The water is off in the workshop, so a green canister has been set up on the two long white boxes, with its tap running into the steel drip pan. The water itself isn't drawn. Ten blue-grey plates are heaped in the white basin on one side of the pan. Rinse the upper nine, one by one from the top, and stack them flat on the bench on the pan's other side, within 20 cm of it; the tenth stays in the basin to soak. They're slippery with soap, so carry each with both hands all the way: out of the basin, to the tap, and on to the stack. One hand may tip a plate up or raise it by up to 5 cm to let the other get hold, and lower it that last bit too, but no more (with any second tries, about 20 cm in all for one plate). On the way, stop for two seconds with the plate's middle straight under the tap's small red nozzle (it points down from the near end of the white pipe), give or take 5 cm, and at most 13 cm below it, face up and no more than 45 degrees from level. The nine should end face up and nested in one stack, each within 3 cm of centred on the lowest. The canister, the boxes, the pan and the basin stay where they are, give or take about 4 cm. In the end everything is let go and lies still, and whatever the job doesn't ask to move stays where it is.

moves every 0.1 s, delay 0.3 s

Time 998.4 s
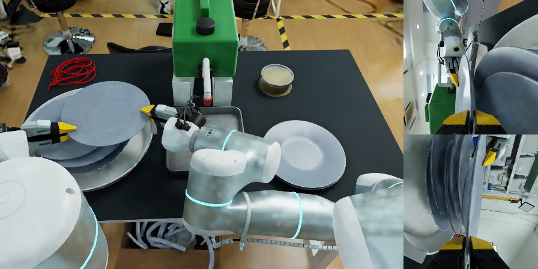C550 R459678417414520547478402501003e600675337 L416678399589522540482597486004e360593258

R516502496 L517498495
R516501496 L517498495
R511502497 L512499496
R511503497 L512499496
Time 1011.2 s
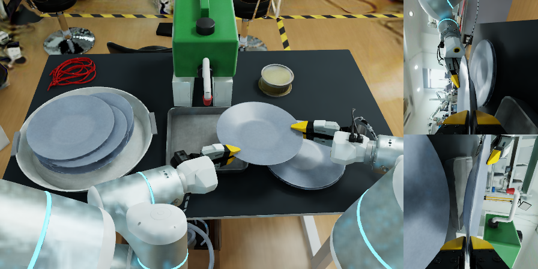C550 R566689411411524538475403503003e655606276 L526686388584525548483597480004e385669309

R515504498 L514506499e520513512
R510503498 L509504500e513509507
R510502498499500499498 L509504500
R512503497 L510505499
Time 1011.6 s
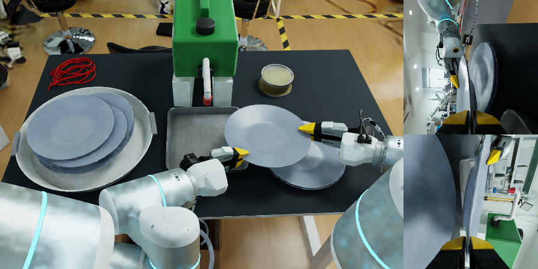C550 R572690410410525537474404503003e655603275 L532688387584525548483596479004e391673314

R515503497 L513506499
R515504497499500499498 L513506499499499501496
R515504497 L514506499
R515504498499499499498 L515505499
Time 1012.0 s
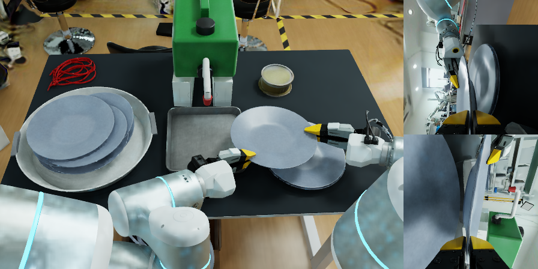C550 R576691410411526536473404504003e655601275 L536689387584525548483596479004e396676316

R516504498 L514506500
R515505498498500499498 L513506500499500501496
R510504498 L508505501
R510503498 L509504501
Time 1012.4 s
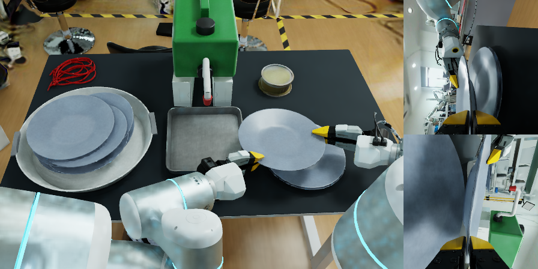C550 R582692409411527536473404505003e655600274 L542690386584526548484596477004e403680319

R512503498 L510505500e514508500
R514504498 L512505500
R513503498 L510505500
R512503497499500499498 L509505500499499500496
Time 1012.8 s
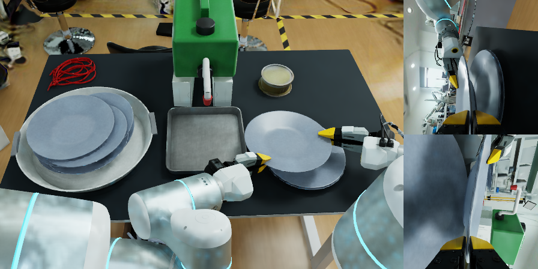C550 R587693409411528536472404506003e655598274 L547691385584527548483596476004e408682322

R510503497 L508505500
R509503498 L507505500
R508503498 L506505500
R508503498 L506505501
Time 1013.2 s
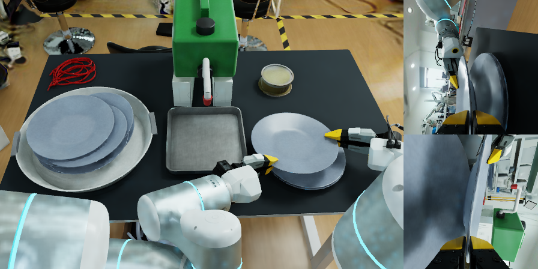C550 R591694408411529535472404507003e655597274 L552692384584526548484596475004e413685322

R507502498499499500498 L505504501
R506502498 L504504501
R505502499 L503504501
R505502499 L502504502
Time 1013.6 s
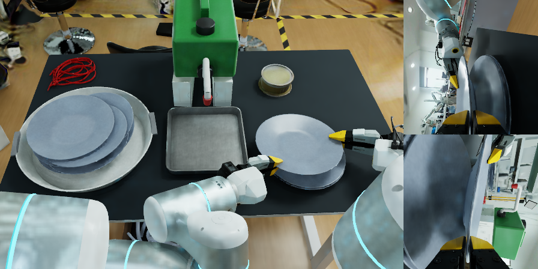C550 R595695407411529535472404507003e655597274 L555693384584526548484595475004e416686322

R504502499 L502504502
R504502499 L502504502
R504501499 L501504502
R504501499 L501504502
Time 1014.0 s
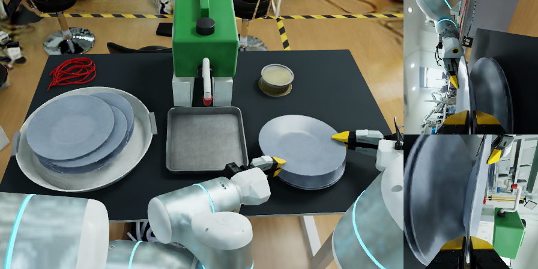C550 R597695407411529535472404508003e655597275 L557693384584526547484595475004e419687322

R504501499 L501504501
R504502499 L502504501
R504502499 L502504501
R504502499 L502504501
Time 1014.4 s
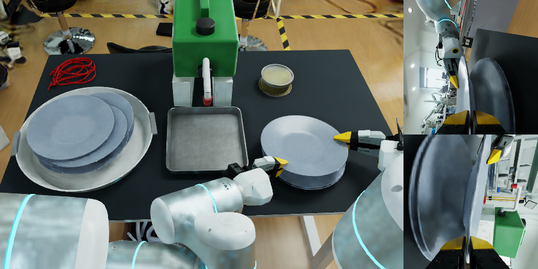C550 R598696407411529535472404508003e655596275 L559693384584526547484595475004e420688322

R504502499 L501504501
R504502499 L501504502
R502501499 L500504502
L499504502
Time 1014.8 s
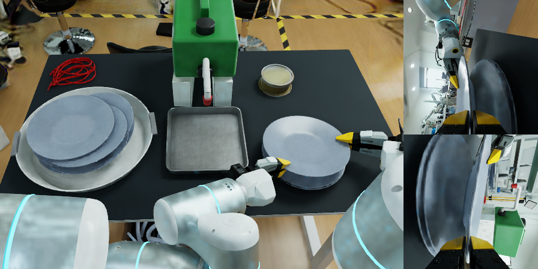C550 R600696407411529535472404508003e655596275 L560694383584526548484595475004e422688322

L498503502
L497503502
L497503502
L497503502
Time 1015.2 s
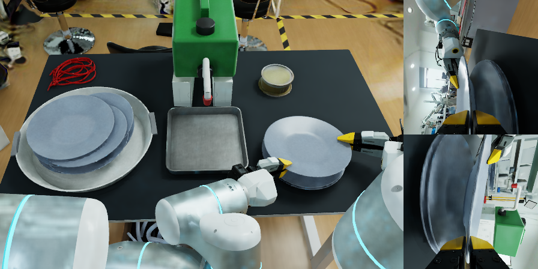C550 R601696407411529535472404508003e655596275 L561694383584526547484595475004e423689322

L497503502
L497503502
L498503502
L498503502
L498502502
L498501501
L498501501
L498501502
L499501502
L499501502
L498501502
L498501502
L499501502
L499501502
R500503500496501492522 L499504501495501507520
R500505500493501484522 L499506501491502514520
R498498502494500482516 L506489502493505515515
R494498502494499482500 L507487502494506516500
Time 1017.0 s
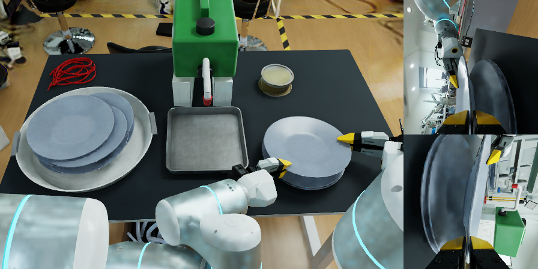C550 R601698406412532534469405509006e655595275 L560697383583530548482594472006e424688325

R493501500493499483500 L504488503494506516500
R493500500493499483500 L503489504493505516500
R499499500493499483500 L499489503493504516500
R504498500493499483500 L496489502493503516500
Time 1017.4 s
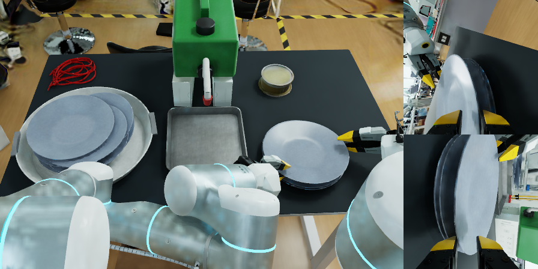C550 R603699406424557531446418519024e654581279 L560700382575555537460582459023e435677349

R508496501496499490500 L493490499497502509500
R507495502 L492490498500500503500
R512496502 L488499491
R518494504 L489500489
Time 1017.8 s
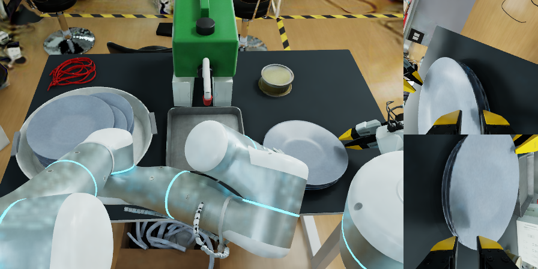C550 R605699406440576525429435526024e651566288 L559698380562574526442566452024e447667363

R519493504501501501500 L489500489499501502500
R515494504 L490501490
R507494504502501502500 L490498492499500499500
R497493504503501505500 L487498493500499498500
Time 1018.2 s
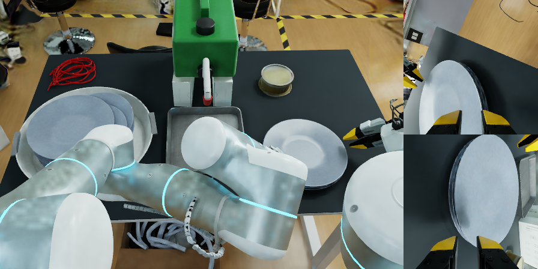C550 R609698406440577523428436525024e650563289 L555696378561575526440565453024e447666364

R496494503502501505500 L490499493
R494495502502501505500 L490500495502500497500
R492493504504500506500 L486500499503499494500
R489493503504500509500 L482504497503499494500
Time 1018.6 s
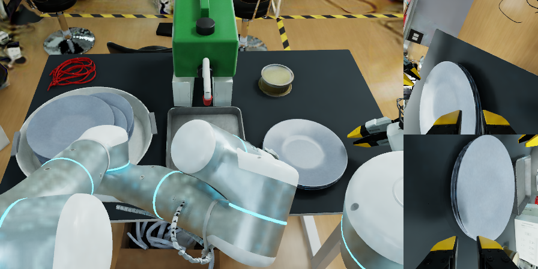C550 R610696406437574525430432524024e650564286 L551694376562574527441566453024e443666363

R489493502503501509500 L482503498503499494500e466510481
R494494504503501506500 L486504497502499495500
R493494503503501506500 L485505497501498494500
R490493503503501508500 L485503498502498493500
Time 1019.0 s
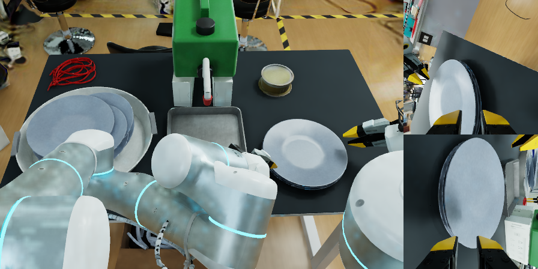C550 R606695406430567527437425521024e652569283 L547692377568566532448574457024e434667360

R490494502504501509500 L482506497502498494500
R490494503504501508500 L482506497502499494500
R493495503503501507500 L484507498501499495500
R492494503503500506500 L482507499500498497500
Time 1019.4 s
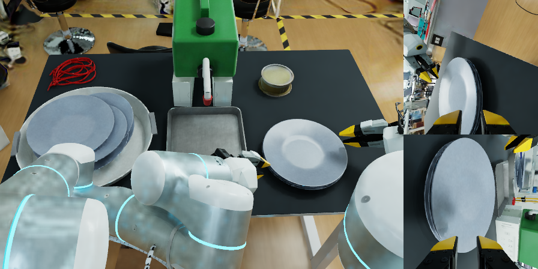C550 R602693406424559529444419519024e653574279 L542690377573557537456581461024e422670352

R491495503502501505500 L483504500501498496500
R490495503502501505500 L482503500501498496500
R487494503503500506500 L480506500501498497500
R487494502503500506500 L481504500501498496500
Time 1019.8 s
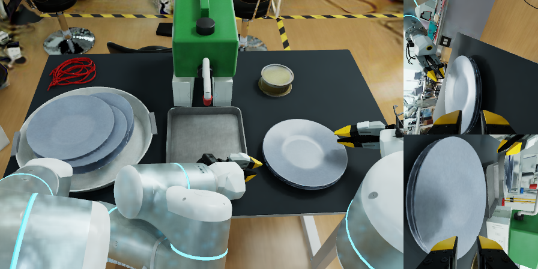C550 R598692406419551531452414516024e654580277 L537689377577549540463586465024e410671343

R487495502502501506500 L480506500501498496500
R487495502502501506500 L479506501500498496500e468494464
R490495502502500504500 L483507501499498498500e477494475
R491495502 L482507501
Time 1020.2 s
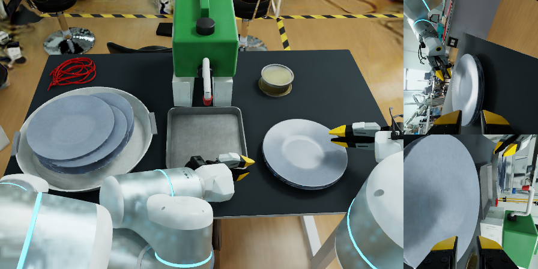C550 R594691406416545532457411513024e654584275 L533688377580543542469589468024e400671333

R489495502501501501500 L484503501
R485495502 L482502502500499500500
R484495501501500502500 L482501502
R485495501 L480503502
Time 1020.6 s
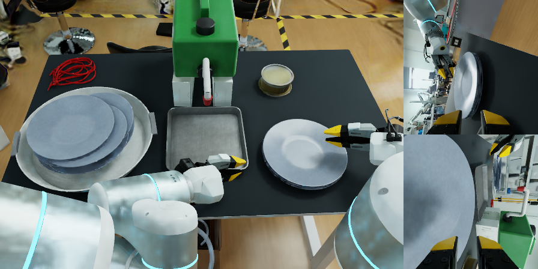C550 R589691406415540533462408512024e654587274 L526688377581539543473591469024e390669323

R486496502501501502500 L481501502499499500500
R485495501 L482500502
R485496501e500502501 L481501502500499499500
R491496501 L486502502e484485489
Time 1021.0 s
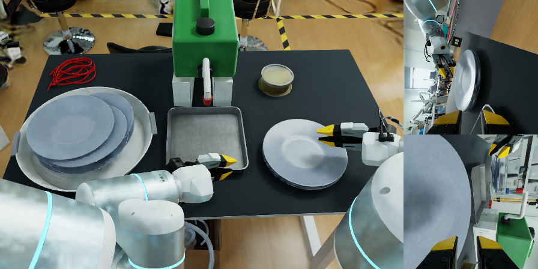C550 R584690405414539533463408511024e655588274 L521687378582538544473591470024e383664317

R490497501 L484504502e485483492
R488497501 L484507500
R484497501500501501500 L482505501
R482497500 L480502503
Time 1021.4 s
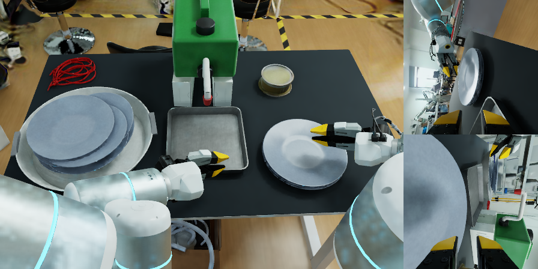C550 R579689405414538534464407511024e655589274 L516685379582536544476592470024e376658311

R482497500 L481500503
R484496500 L480500503
R484496500 L481500503500499500500
R483497500500501502500 L480501503
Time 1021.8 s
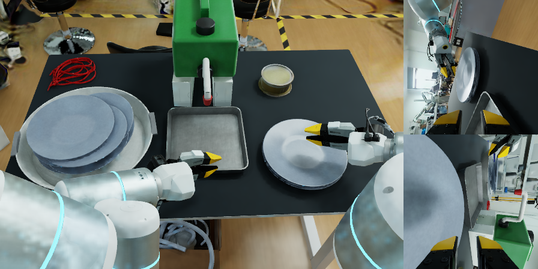C550 R574688405414538535464407512024e655591274 L510686379582537543475592470024e371651306

R483497501 L479502503
R483497500 L479501503500499501500
R484497500500501501500 L480500503e488476475
R483497500 L479501504
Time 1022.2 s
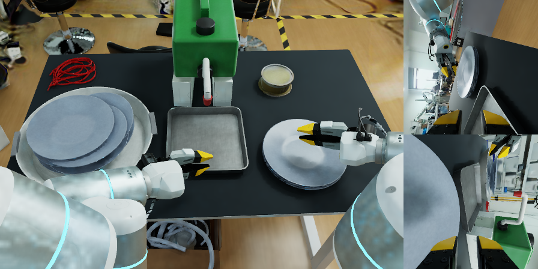C550 R569688405414537536465407512024e655592274 L505684379583536543475592471024e366645299

R482496500500501502500 L476508503500499502500
R484496501 L477505504
R483496500501501501500 L476503505
R483497500 L478501504500499500500
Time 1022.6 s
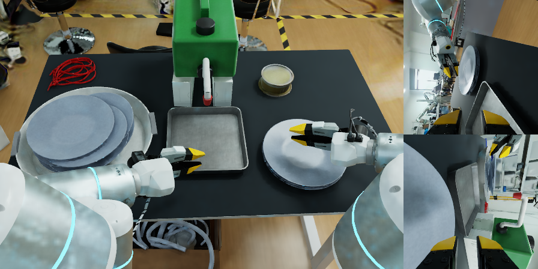C550 R563687405414536537466407512024e655595275 L500682379583535543475593473024e362637291

R482497499500501502500 L479500503
R484497500500502502500 L477501504
R484496500 L478500504
R483496500500502502500 L479500504501499500500e500485470
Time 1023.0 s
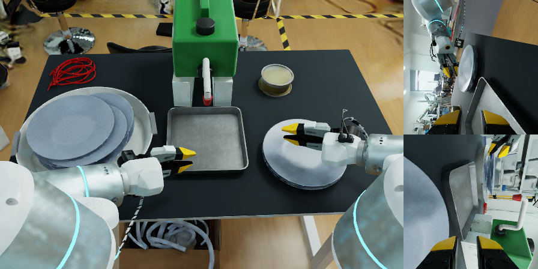C550 R558687405415536538466407512024e655599275 L494682380584535542475593473024e360631283

R484496501 L479500504e502486469
R482496500500502502500 L474504505
R483496500 L474503505
R482496499501501502500 L477501504
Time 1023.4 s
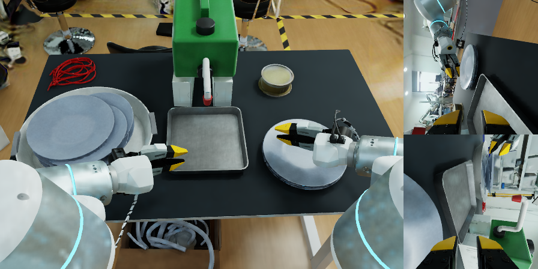C550 R552686404415534541468406513024e655604276 L488680380584533542475594475024e359624273

R484496500501502502500 L478501504501499501500
R484497500500503502500 L479500504e505489474
R483496500500503502500 L477501504e506490474
R482496500 L474503505
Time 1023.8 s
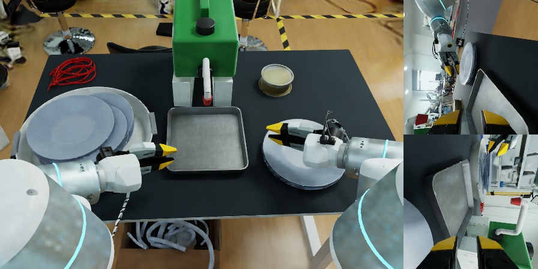C550 R547685404416533543469406513024e655610277 L482680381584533542475594475024e360618264

R483496499501502502500 L474503505500498500500
R484496500501503502500 L477501504
R483497499501503502500 L476502504
R484496500 L477501504500499501500
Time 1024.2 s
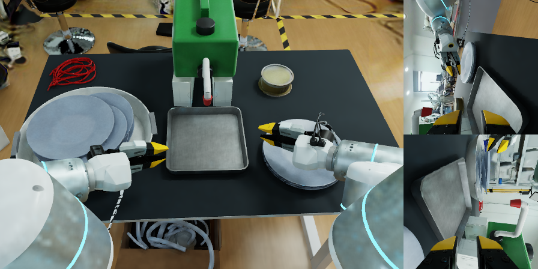C550 R541685404417532546471405514024e654617278 L476679382585533542475594476024e361614257

R484496500500502502500 L478501504
R484496500501503502500 L477501504501499501500
R483497499501503503500 L478501503e506492485
R483497499500503503500 L476501504
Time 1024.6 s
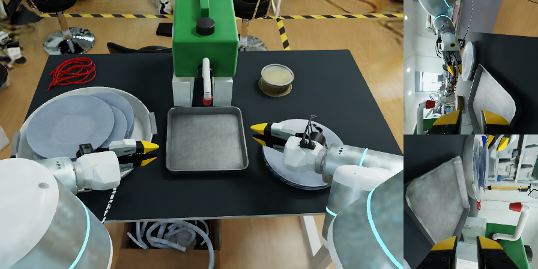C550 R535684404419530550473405514024e652626279 L470678382585532542476594477024e363610251

R485496500500503502500 L476501504500499500500
R483495500501503502500 L477501504
R484496500501503502500 L476501504501499501500
R484497500501503502500 L477501504
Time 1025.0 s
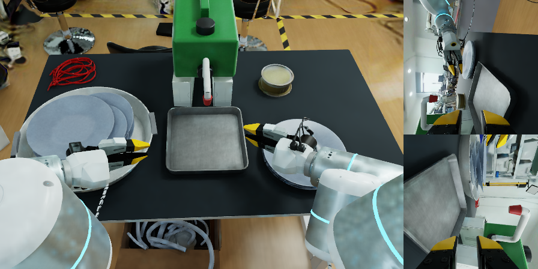C550 R530684404420528553476404514024e648636280 L464677383585531542476595479024e364607247

R485496500501503502500 L477501504
R484496500501502502500 L478501503500499500500
R484497500501502502500 L478501503
R484497500501503501500 L477502504501499500500e500485500
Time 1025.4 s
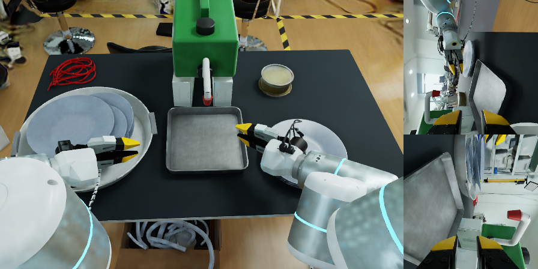C550 R524683404422526557478404514024e643647281 L458676384586530542476595480024e366604244

R485498500500503501500 L477501504e499483502
R484498500500502502500 L480502502
R486498501501502502500 L482501502
R486500501501503502500 L480501503501500500500
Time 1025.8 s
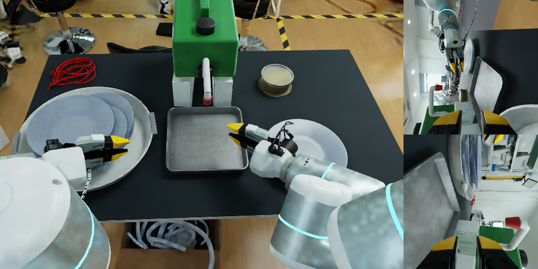C550 R518682403424524560480403514024e637657282 L451676385586529542477596482024e366601243

R486500501 L478501503
R486500500499502501500e487515511 L476502504e500487502
R486499501 L477501504e499484504
R484501500501501500500 L481502502500500501500
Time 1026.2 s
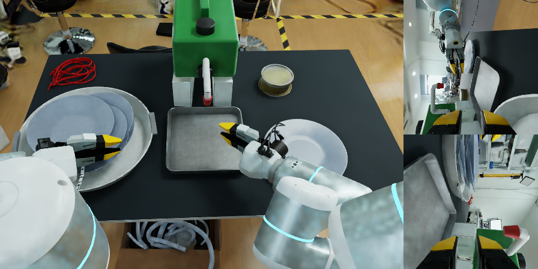C550 R513681403426522563482402513024e630665284 L447675385587528541477596483024e366597243

R485500500 L483502502
R486500500 L479502503
R487499501500502500500 L478501504501500500500
R486498501 L478501504e498489506
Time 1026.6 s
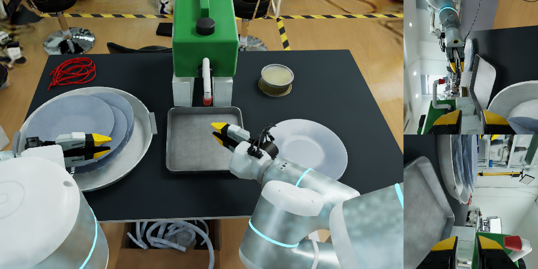C550 R507680403427521565483402513024e625671287 L440675385587527541477596484024e366593244

R483498500 L477502504e498487507
R486499501500499500500 L480503502
R485498501 L482503502500500500500
R486500501499499500500 L480503503
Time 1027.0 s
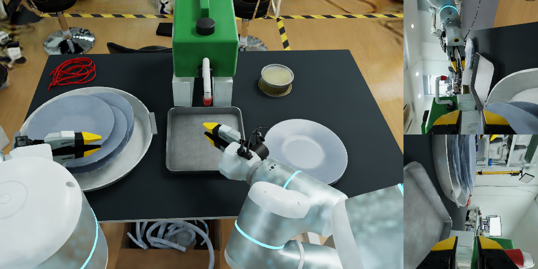C550 R502680402428521566484402513024e618677291 L433674387587526541478596486024e366591244

R485500500 L479502504
R485498501500498500500 L479501503501500501500e498490507
R485499500e493503517 L479501503e498489508
R486499501 L480503503
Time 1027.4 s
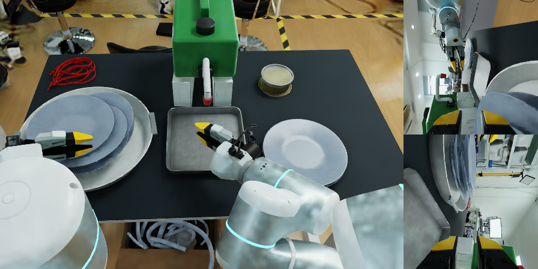C550 R496679402427521565483402513024e615680296 L428675387588526541478597486024e366589246

R485500500499498499500 L481503502500500500500
R485499500498496499500 L480502503
R485497501499495499500 L478502504
R485495501500496499500 L479501504
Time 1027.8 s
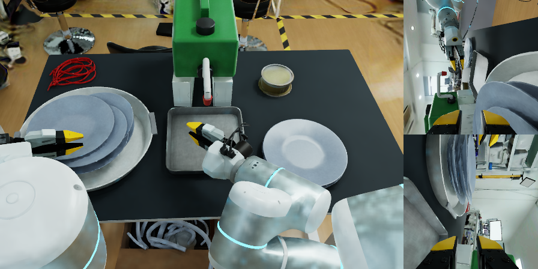C550 R491679402426522563483402513024e612681302 L422674388588525540478597488024e365587247

R486496500499496499500 L479501504501500500500
R485497500499496499500 L479501504e497493509
R486496501500496499500e496496522 L478502504e497493509
R485497500499496500500 L481503502
